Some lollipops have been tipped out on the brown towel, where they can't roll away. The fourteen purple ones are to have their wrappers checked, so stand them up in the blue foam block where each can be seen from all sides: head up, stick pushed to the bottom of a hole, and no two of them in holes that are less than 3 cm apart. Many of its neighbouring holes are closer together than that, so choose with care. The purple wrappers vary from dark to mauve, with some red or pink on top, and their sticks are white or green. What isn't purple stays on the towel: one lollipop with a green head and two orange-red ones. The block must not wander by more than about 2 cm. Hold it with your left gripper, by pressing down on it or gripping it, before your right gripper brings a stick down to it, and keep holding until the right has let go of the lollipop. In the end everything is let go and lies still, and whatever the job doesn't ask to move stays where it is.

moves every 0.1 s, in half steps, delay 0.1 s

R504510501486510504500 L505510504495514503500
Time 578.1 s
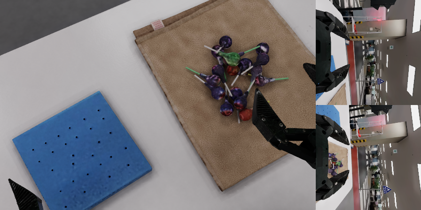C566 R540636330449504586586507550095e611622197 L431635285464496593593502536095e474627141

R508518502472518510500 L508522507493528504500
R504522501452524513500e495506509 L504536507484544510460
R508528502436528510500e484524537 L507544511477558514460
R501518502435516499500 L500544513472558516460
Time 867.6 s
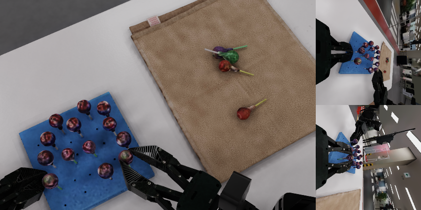C566 R481668301416508553554516583025e610626253 L444682297552562559574503433000e432618178

R500504500500500500507 L496536480491498501500
R500504500500500500505 L496534480491498501500
L496534480491498501500
L496534480491498501500
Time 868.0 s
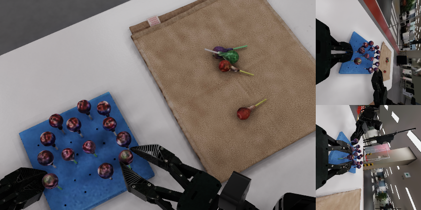C566 R481669301416508554554516582032e611626253 L444682297552562559574503432000e432618178

L496534480491498501500
R509490490 L495532482491498501500
R522482484 L495532482491498501500
R537478497506490495500 L496532480491498501500
R547478510511480493500 L496534480491498501500
R562480544524462482500 L496534480491498501500
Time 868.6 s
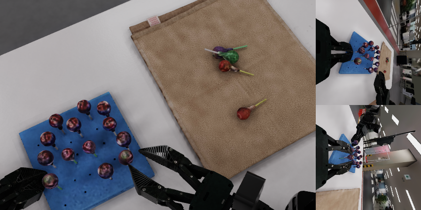C566 R488666301412509547548512587032e618620258 L444682297552562559574503432000e432618178

R566482564537444474500 L496534480491498501500
R572486591540444464500 L496534480491498501500
R570492599538448459500 L496534480491498501500
R567490602535450454500 L496534480491498501500
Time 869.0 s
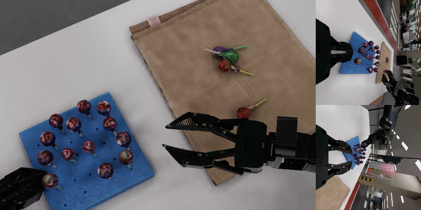C566 R502665313404525510506482598032e626604272 L444682297552562559574503432000e432618178

R570492607535454448500 L496534480491498501500
R570490613530462442500 L496534480491498501500
R569490617528468437500e468462549 L496536480491498501500
R567490617522476434500e456470549 L496536480491498501500
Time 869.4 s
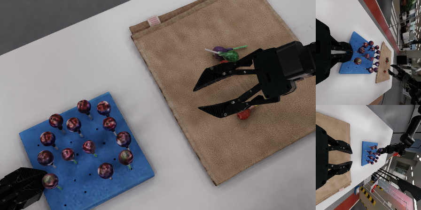C566 R518667332425565490462471588032e623593284 L444682297552562559574503432000e432618178

R562488619521486433500 L496534480491498501500
R562492617515498429500 L496534480491498501500
R563498616510510426500 L496534480491498503500
R548502594506516439500 L496534480491498503500
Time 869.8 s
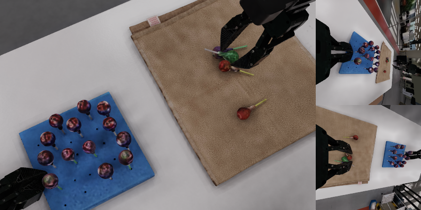C566 R534668356471595495448488584032e609588294 L444682297552562559574503432000e432618178

R537504576504522453500 L495532482491498501500
R531510549501518469500 L495532482491498501500
R515510527500512481500 L496532480491498501500
R511508512499508489500 L496534480493498502500
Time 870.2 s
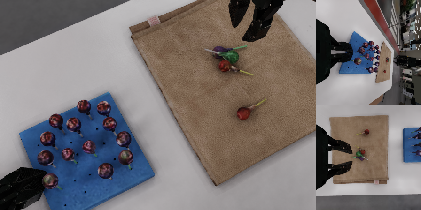C566 R539669367494600498457499590032e593585300 L444682297552562559574503432000e432618178

R503502503 L496534480493498502500
R503500503 L496534480491496501500
L496534480491496501500
L496534480491498501500
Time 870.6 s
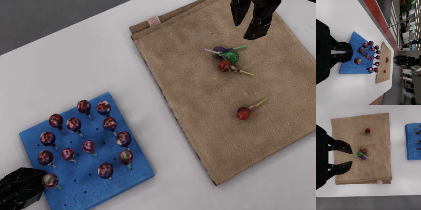C566 R539670368496600498458500591032e590585300 L444682297552562559574503433000e432618178

L496532480491498501500
L495532482491498501500
L495532482491498501500
R501506498500500500484 L496532480491498501500
R499512498500500500484 L496534480491498501500
R499516498502500501488 L496534480491498501500
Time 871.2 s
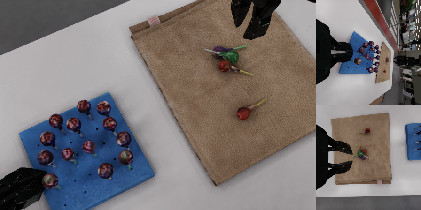C566 R539671367496600498458500591020e590586300 L444682297552562559574503433000e433618178

R499516498502502501495 L496534480491498503500
R499516496 L496534480491498501500
R499516496 L496534480491498501500
R497516497 L496534480491498501500
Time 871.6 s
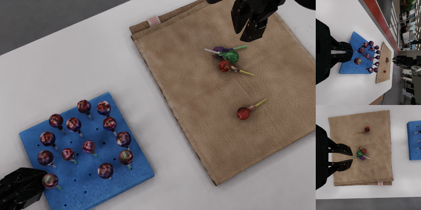C566 R539674367496600499459499591016e590587300 L444682297552562559574503433000e433618178

R497516497 L496534480491498501500
R499516498501502498500 L496534480491498501500
R499516498 L496534480491498501500
R499516498 L496534480491498501500
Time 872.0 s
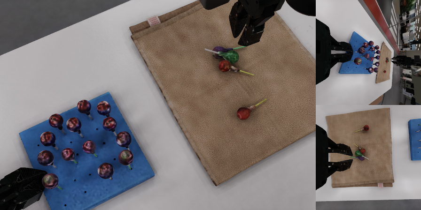C566 R539676366496600499459499591016e589588299 L444682297552562559574503433000e433618178

R501516498 L496534480491498501500
R501516498 L496534480491498501500
R501518498 L496534480491498501500
R501516498 L496534480491498501500
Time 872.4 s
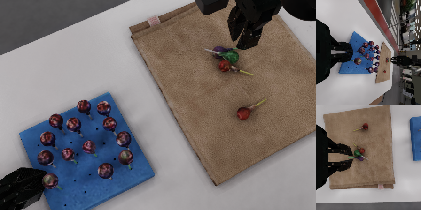C566 R538679366496600499460499591016e588589299 L444682297552562559574503433000e433618178

R501516498 L496534480491498501500
R498516499 L496534480491498501500
R500516500 L496534480491498501500
R500512500 L496534480491498501500
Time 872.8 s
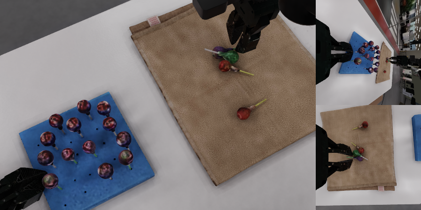C566 R538682366496600499459499591016e586590299 L444682297552562559574503433000e433618178

R500510500 L496534480491498501500
R500506500 L496534480491498501500
L496532480491498501500
L496532480491498501500
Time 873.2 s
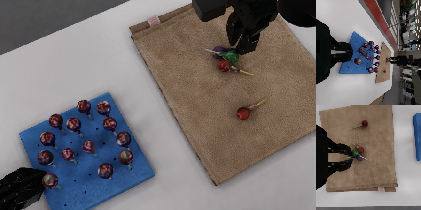C566 R538683366496600499460499591016e586591298 L444682297552562559574503433000e433618178

L496532480491498501500
L495532482491498501500
L496534480491498501500
L496534480491498501500
L496534480491498501500
R500500500500502500484 L496534480491498501500
R500500500500502500484 L496534480491498501500
R500500500500500500491 L496534480491498501500
L496534480491498501500
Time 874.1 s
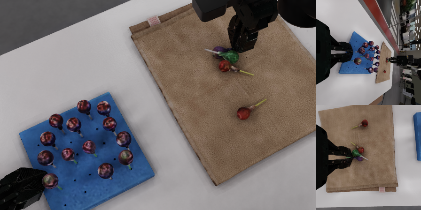C566 R539683366497600499460499592003e585591298 L444682297552562559574503433000e433618178

L496534480491498501500
L496536480491498501500
R498498506 L496536480491498501500
R496496511 L496534480491498501500
R502494520 L496534480491498503500
R509494526 L496534480491498503500
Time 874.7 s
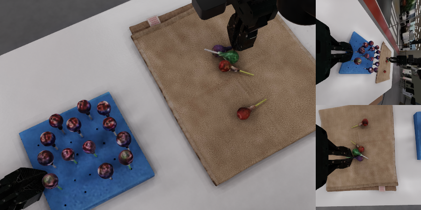C566 R538683368496600499460499591003e584590299 L444682297552562559574503432000e433618178

R528494525 L496534480491498501500
R539496522 L496532480491498501500
R552498516 L495532482491498501500
R556500509 L495532482491498501500
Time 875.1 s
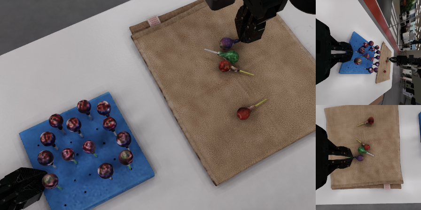C566 R546682372497600499460499592003e584589299 L444682297552562559574503432000e433618178

R547502498 L496534480491498501500
R533504489 L496534480491498501500
R516502490 L496534480491498501500
R508502494 L496534480491498501500
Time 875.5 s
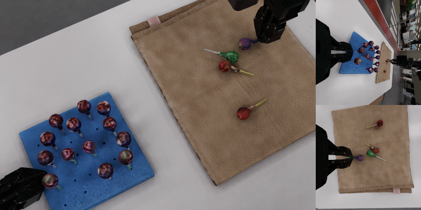C566 R554683371497600499460499592003e591589299 L444682297552562559574503432000e432618178

R501502496500500500531 L496534480491498501500
R501500498500500500531 L496534480491498501500
R498500499500500500524 L496534480491498501500
R500498500500500500509 L496536480491498501500
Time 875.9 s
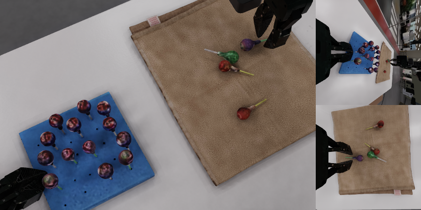C566 R554683371497600499460499592030e592589298 L444682297552562559574503432000e432618178

L496536480491498501500
L496534480491498501500
L496534480491498501500
L496534480491498501500
R496486499 L496534480491498501500
R492472498 L496534480491498501500
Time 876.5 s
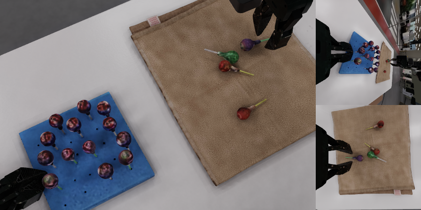C566 R554683370497600499460500592032e593589298 L444682297552562559574503432000e433618178

R476458495504500499500 L496534480491498501500
R465452491507500498500 L495532482491498501500
R454460486509498499500 L495532482491498501500
R454468486509498499500 L496534480491498501500
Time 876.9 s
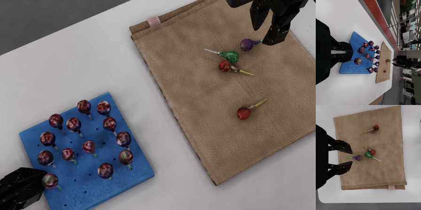C566 R549674369499600503461496592032e596587299 L444682297552562559574503432000e433618178

R466482488 L496534480491496501500
R480490492502498499500 L496534480491496501500
R491498495 L496534480493498504500
R492500498 L496534480493498504500
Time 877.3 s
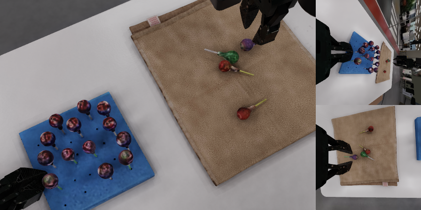C566 R544672367499600506460494592032e596586299 L444682297552562559574503433000e433618178

L496534480491498501500
L496534480491498501500
L496532480491498501500
L495532482491498501500
L495532482491498501500
L496532480491498501500
R501520498 L496534480491498501500
R501542498 L496534480491498501500
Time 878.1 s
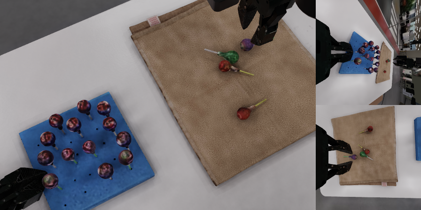C566 R543673367499600506460494591032e595587299 L444682297552562559574503433000e433618178

R503548497 L496534480491498501500
R503540497 L496534480491498501500
R502528499 L496536480491498501500
R501522498 L496536480491498501500
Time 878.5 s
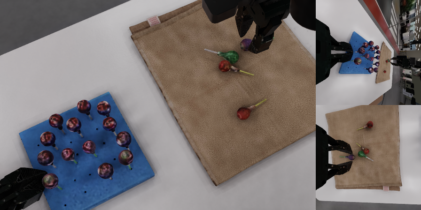C566 R544681367500600506460494591032e593590298 L444682297552562559574503432000e433618178

R500514500 L496534480491498501500
R500510500 L496534480491498501500
R500506500500500500468 L496534480491498501500
R499504498500500500468 L496534480491498501500
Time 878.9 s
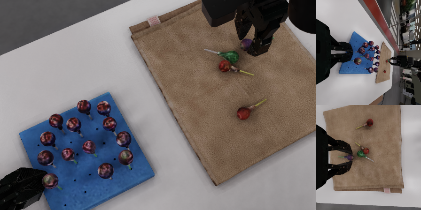C566 R544683367500600506460494591025e592590298 L444682297552562559574503432000e433618178

R498502499500500500476 L495532482491498501500
R498502499500500500475 L495532482491498501500
R500502500500500500475 L496532480491498501500
R501490496 L496534480491498501500
R502480494 L496534480491498501500
R504462495 L496534480491498501500
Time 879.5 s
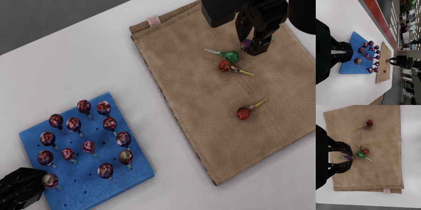C566 R544681366500600506460495591026e594589298 L444682297552562559574503432000e433618178

R504448493 L496534480491498501500
R502444492 L496534480491498501500
R500446494 L496536480491498501500
R499462496 L496536480491498501500
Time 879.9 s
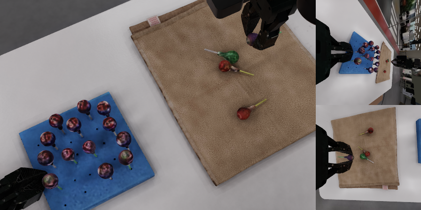C566 R545671364500600505460495591026e599586298 L444682297552562559574503432000e433618178

R501474498 L496534480491498501500
R501488498 L496534480491498503500
R499492502 L496534480491498503500
R499496502 L496532480491498501500
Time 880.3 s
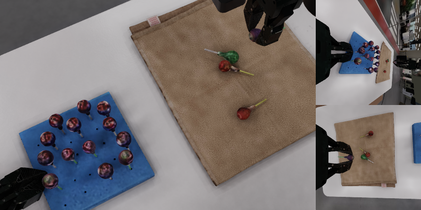C566 R545668364500600506460495591026e601585298 L444682297552562559574503432000e433618178

L496532480491498501500
L495532482491498501500
L495532482491498501500
L496532480491498501500
L496534480491498501500
L496534480491498501500
L496534480491498501500
L496536480491498501500
R490472491 L496536480491498501500
R481446481 L496534480491496501500
R452418464501498502490 L496534480491496501500
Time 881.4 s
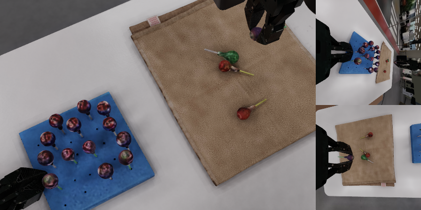C566 R544663362500600505460495592026e602583299 L444682297552562559574503432000e433618178

R437404447503498505490 L496534480491498501500
R419404437506488521490 L496534480491498501500
R416410432509482532490 L496534480491498503500
R417420429509484545490 L496532480491498503500
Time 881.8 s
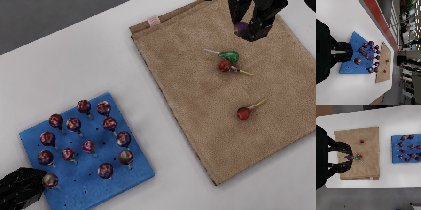C566 R529643350487599509456486589026e607580298 L444682297552562559574503433000e433618178

R409428422510486555490 L495532482491498501500
R412442419506496562490 L495532482493498502500
R407452413502504568490 L496534480493498502500
R411470414497518566490 L496534480491498501500
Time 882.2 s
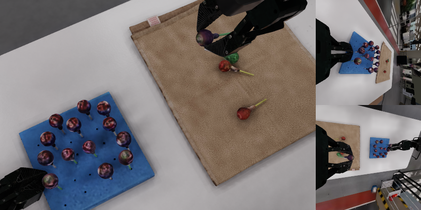C566 R509629334444581514466462586026e618587289 L444682297552562559574503432000e433618178

R412484412492526567490e521608425 L496534480491498501500
R412504410487538563490e490640409 L496534480491498501500
R415522409478546558490 L496534480491498501500
R415536409475552549490 L496534480491498501500
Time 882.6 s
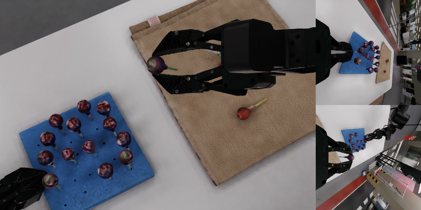C566 R490627319419549531511461591026e616610271 L444682297552562559574503432000e433618178

R414548411472560544490 L496534480491498501500
R412564406469560532490 L496534480491498501500
R411584402465560525490 L496534480491498501500
R414598413472546516490 L496534480491498501500
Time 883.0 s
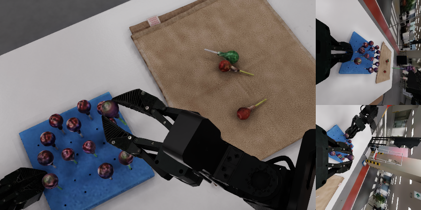C566 R473637306430536562561485578026e595632243 L444682297552562559574503432000e433618178

R418612414477532508490 L496534480491498501500
R442606443487516500490 L496534480491498501500
R455594455492500500490e492500512 L496534480491498501500
R482570484e509500540 L496534480491498501500
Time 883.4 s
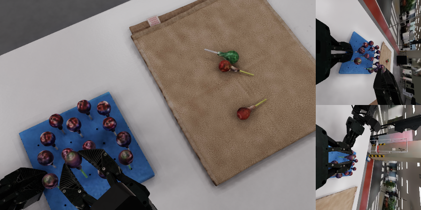C566 R461657293437540567572497569026e582636226 L444682297552562559574503432000e433618178

R490546497 L496534480491498501500
R494522498 L496534480491498501500
R497510495e501500511 L496534480491498501500
R497502495 L496534480491498501500
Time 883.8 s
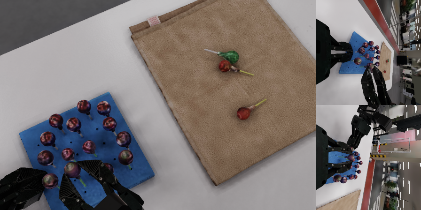C566 R460662293438541567572496570026e583636230 L444682297552562559574503432000e433618178

L496532480491498501500
R499502498 L496532480491498501500
L496532480491498501500
L495532482491498501500
R499504498 L496532480491498501500
R499504498 L496534480491498501500
L496534480491498501500
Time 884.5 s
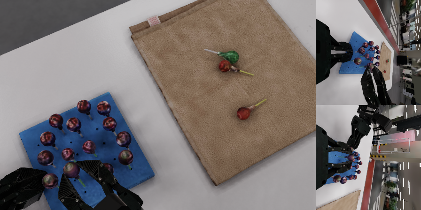C566 R460663294437541567571496570026e583636231 L444682297552562559574503432000e433618178

L496534480491498501500
L496534480491498501500
L496534480491498501500
L496534480491498501500
R502506494 L496534480491498501500
R502512488 L496534480491498501500
R504516487 L496536480491498501500
R504516489e512498529 L496536480491498501500
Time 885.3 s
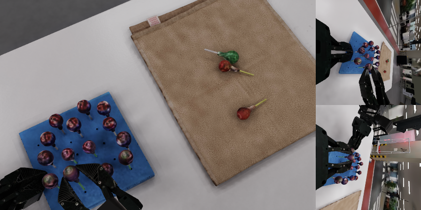C566 R459664292437541566571496570026e584636232 L444682297552562559574503432000e433618178

R504512495e510498541 L496534480491498501500
R499506502 L496534480491498501500
R498504501 L496534480491498501500
R499508502 L495532482491498501500
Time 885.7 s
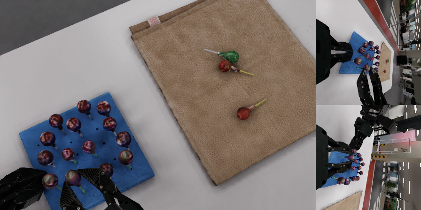C566 R460666291438541567572496570026e585635236 L444682297552562559574503432000e433618178

R499506502e502496528 L495532482491498501500
R499504502e504496535 L496532480491498501500
R499504502 L496534480491498501500
R499504502 L496534480491498501500
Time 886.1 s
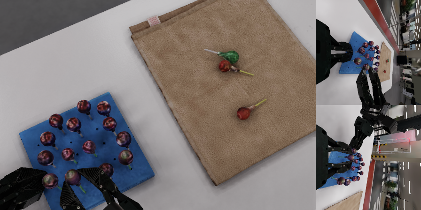C566 R459666291437541567572496570026e585635240 L444682297552562559574503432000e433618178

R499506504 L496534480491498501500
R497506503e499496525 L496534480491498501500
Re499496525 L496534480491498501500
L496534480491498501500
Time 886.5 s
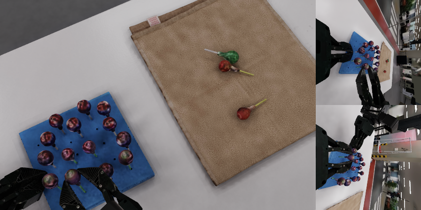C566 R459667292438541566572496570026e585635242 L444682297552562559574503432000e433618178

L496534480491498501500
L496534480491498501500
L496534480491498501500
L496534480491498501500
L496534480491498501500
L496534480491498501500
R503502497 L496534480491498501500
R506502494 L496534480491498501500
R509504490 L496534480491498501500
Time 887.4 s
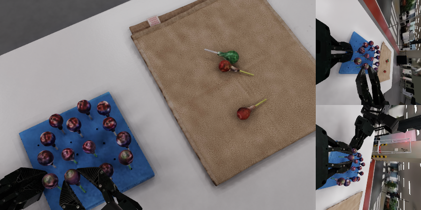C566 R459667292437541567571496570026e586635243 L444682297552562559574503432000e433618178

R512506487 L496536480491498501500
R512506487e512496514 L496534480491498501500
R513512485e511496518 L496534480491496503500
R510516486 L496534480491496503500
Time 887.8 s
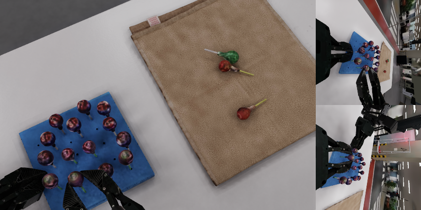C566 R461667290437540567572496570026e587634244 L444682297552562559574503433000e433618178

R510520488 L496534480491498501500
R507524490 L496534480491498501500
R507524492 L496534480491498501500
R506524494 L496532480491498501500
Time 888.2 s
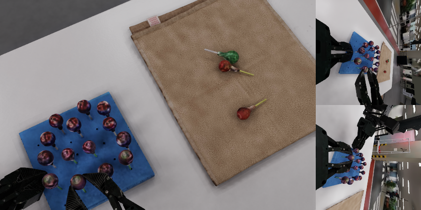C566 R462669290437540567572496570026e588634245 L444682297551562559574503433000e433618178

R501514496e497496516 L496532480491498501500
R498508499e494496521 L495532482491498501500
R496504501 L495532482491498501500
R496502501 L496532480491498501500
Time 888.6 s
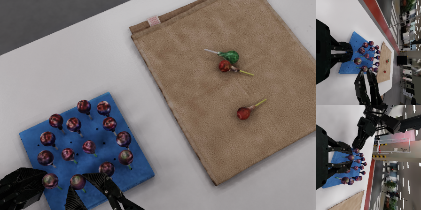C566 R461669290437540567572496570026e588634247 L444682297552562559574503433000e433618178

L496534480491498501500
L496534480491498501500
L496534480491498501500
L496534480491498501500
L496534480491498501500
L496534480491498501500
L496534480491498501500
L496534480491498501500
R500502500501500498514 L496534480491498501500
R500502500501500498507 L496534480491498501500
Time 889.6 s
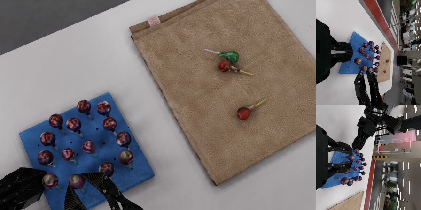C566 R461669290438541567571495570026e587633248 L444682297552562559574503433000e433618178

R500502500500500500505 L496536480491498501500
L496536480491498501500
L496534480491498501500
L496534480491498501500
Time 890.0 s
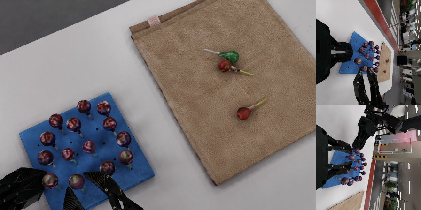C566 R461670290438541567571495570032e587633248 L444682297552562559574503433000e433618178

R507486492 L496532480491498501500
R514474483 L495532482491498501500
R529460480498502499500 L497532482491498501500
R539454481 L495532482491498501500
R567440493493504502500 L496532480491498501500
